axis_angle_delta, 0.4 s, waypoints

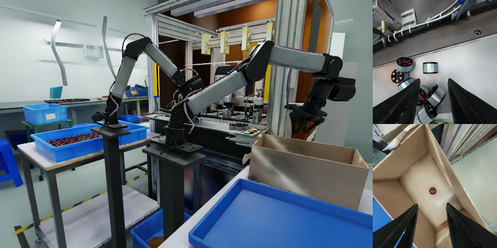R 381 -517 194, 15 31 -94, 89 -46 -1, 48. L 411 31 191, 58 6 -81, -15 -97 -19, 47. Camera -444 -705 376, 71 67 -21, 69 -73 0

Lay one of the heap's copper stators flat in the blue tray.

right position: 0.0 0.0 0.0; rotation: 0.49 0.06 0.87 0.1; gripper: 4.9
left position: 0.9 0.1 1.8; rotation: -0.16 -0.98 -0.11 4.5; gripper: 4.8
